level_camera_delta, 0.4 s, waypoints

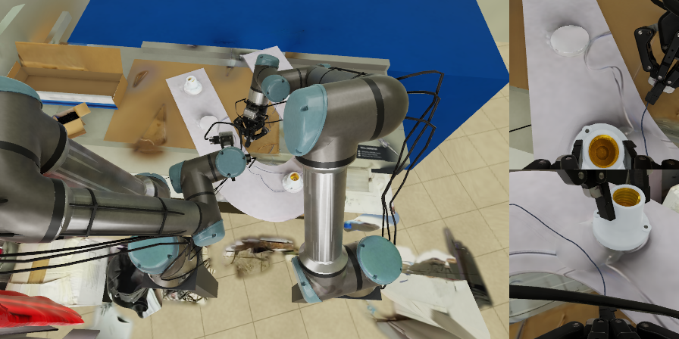R -3 924 588, -20 86 -46, -92 0 40, 1. L -69 881 488, -9 87 49, 99 0 17, 44. Camera 942, 2 89 46, 100 -2 0

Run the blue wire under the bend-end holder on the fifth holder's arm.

R497493497500492500499 L501483497500501500460
